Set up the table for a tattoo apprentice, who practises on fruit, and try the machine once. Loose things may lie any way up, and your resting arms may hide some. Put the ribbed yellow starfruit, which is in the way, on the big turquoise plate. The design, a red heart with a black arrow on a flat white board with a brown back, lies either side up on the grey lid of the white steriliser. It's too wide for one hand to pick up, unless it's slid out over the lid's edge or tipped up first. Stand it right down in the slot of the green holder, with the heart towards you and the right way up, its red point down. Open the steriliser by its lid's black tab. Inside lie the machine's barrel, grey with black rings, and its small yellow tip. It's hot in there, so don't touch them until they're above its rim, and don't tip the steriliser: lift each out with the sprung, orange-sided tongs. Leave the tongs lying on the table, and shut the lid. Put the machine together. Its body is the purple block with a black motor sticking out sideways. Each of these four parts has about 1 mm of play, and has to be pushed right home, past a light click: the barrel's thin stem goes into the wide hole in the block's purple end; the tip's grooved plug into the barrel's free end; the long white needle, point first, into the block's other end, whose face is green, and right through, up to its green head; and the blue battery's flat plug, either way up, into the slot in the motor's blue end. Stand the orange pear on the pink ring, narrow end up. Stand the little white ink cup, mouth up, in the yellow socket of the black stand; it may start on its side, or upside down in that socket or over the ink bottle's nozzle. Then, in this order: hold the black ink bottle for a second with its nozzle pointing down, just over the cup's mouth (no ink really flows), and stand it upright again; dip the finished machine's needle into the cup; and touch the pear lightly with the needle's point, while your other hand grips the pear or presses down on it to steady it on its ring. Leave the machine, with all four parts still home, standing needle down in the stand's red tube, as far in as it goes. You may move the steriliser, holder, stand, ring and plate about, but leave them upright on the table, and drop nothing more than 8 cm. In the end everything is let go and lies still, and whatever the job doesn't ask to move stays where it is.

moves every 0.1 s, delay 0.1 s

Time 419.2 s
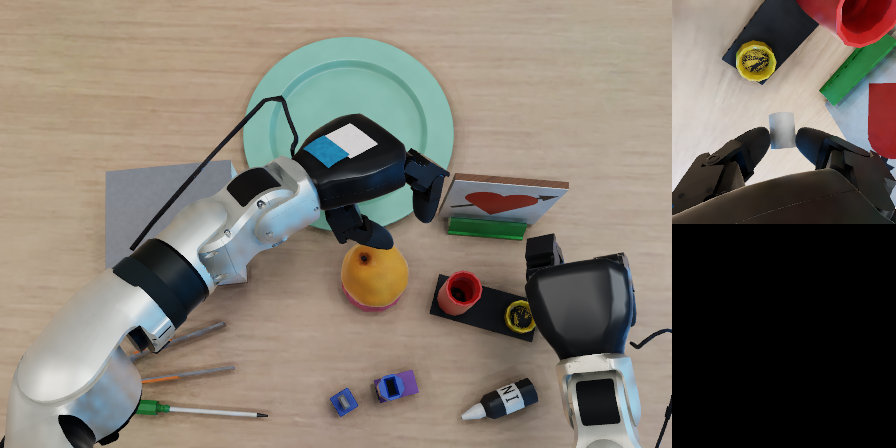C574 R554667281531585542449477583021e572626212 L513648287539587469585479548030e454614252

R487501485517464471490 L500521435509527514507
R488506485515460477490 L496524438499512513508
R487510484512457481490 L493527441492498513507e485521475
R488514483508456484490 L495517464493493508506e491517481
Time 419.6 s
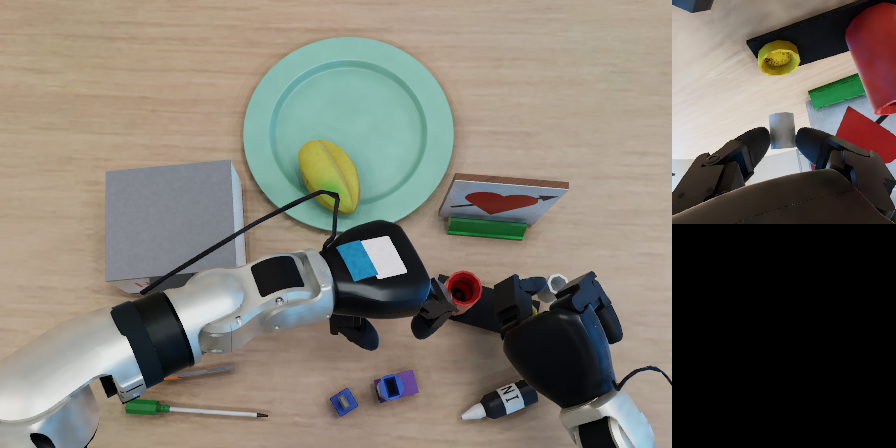C574 R549666278529563572413486548021e575623211 L512658262514592465597494522032e447616248

R488515484507455486490 L499503490498495503506
R493512488504470491490 L500496506502498500505
R498510490500486495490e501498507 L499498505501499500505
R500506493498496498490e501498504 L499498505501499500505
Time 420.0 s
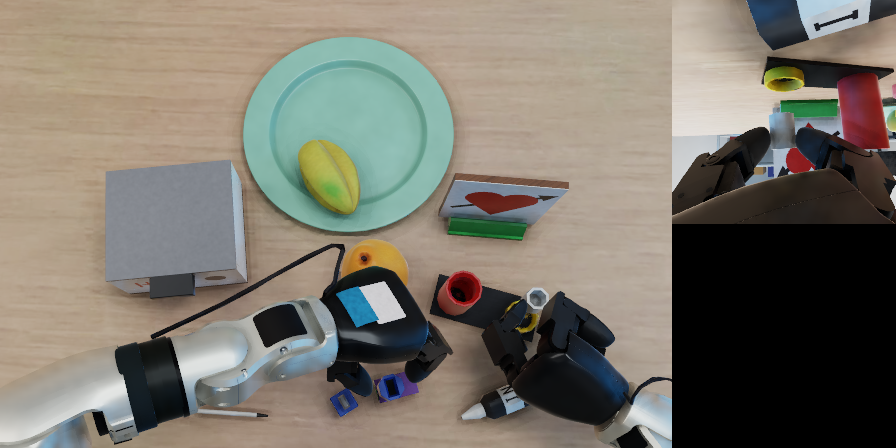C574 R544669274502553585400496505021e576621214 L511661255511591461597500526033e445619244

R500505495 L499498504501499500505
R501505496 L499498503501499500505
R501504497 L500499502500499500505
R500503497 L500499501500499500505
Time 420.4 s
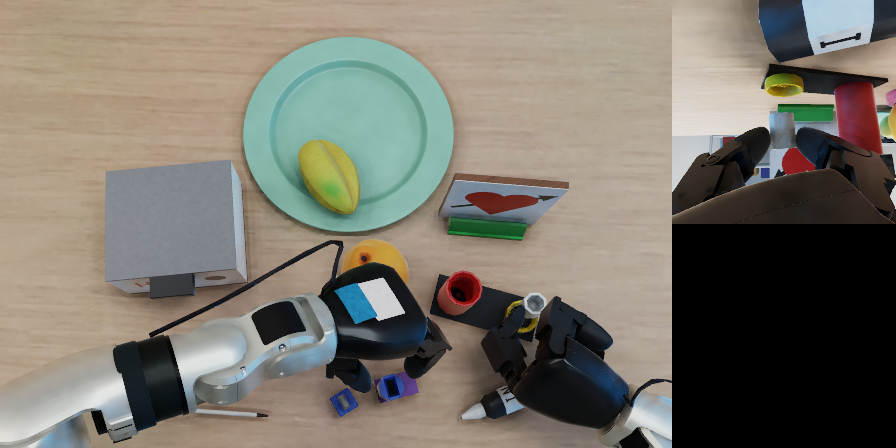C574 R544670273501554584400498503021e576621215 L511661256511592462596500526033e445619244

R500502497 L500500500500500499505
R500501498 L500500500500500499505
L501500499500500499505
L500501500499499500505
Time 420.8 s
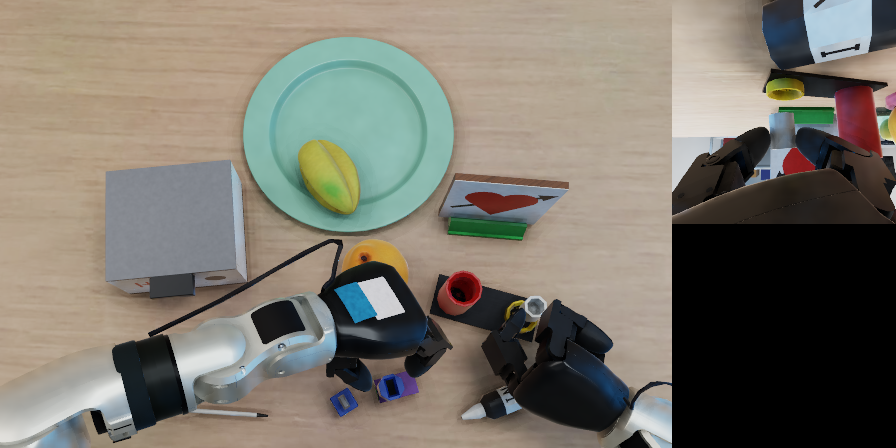C574 R544670272501554584400498503021e576621214 L511660256511592462596499526033e445619244

L500501500499499500505
L500500500500500500505
L500500499500500500505
L500500499500500500505
R500505499501500501490 L500500499500500500505
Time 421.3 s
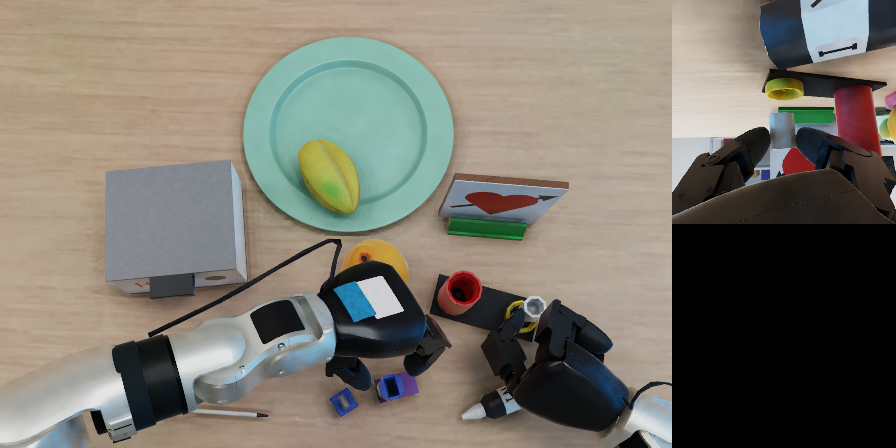C574 R544670272501555584400498503021e576621214 L511661257511592462596499527033e445619244

R499510497502500502490 L500500500500500500505
R500510498 L501509497500501500505
R502507499 L502518493500501500505
R502506500 L502524491500501500505
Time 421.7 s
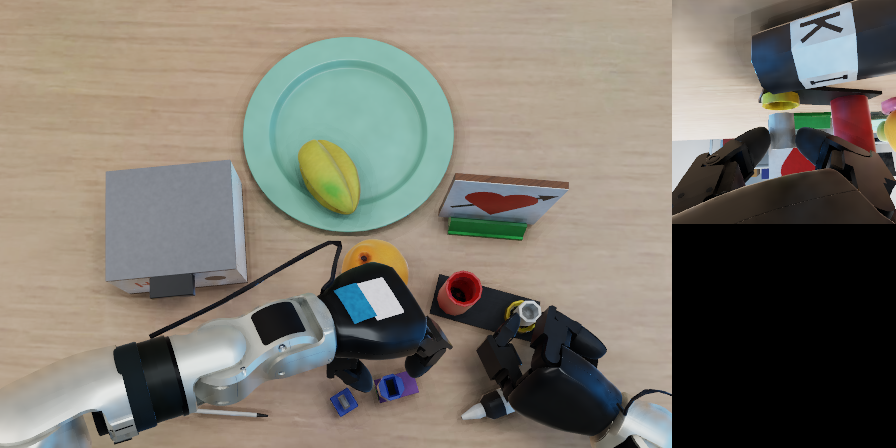C574 R544673271500553585400496503021e574623214 L511662256512592462596499527034e445620243

R500507501 L501523492500501501505
R500506502e496503508 L501517495500501501505
R501504502e497502508 L500512496500501501505
R501503500500500500518 L500507497500501501471
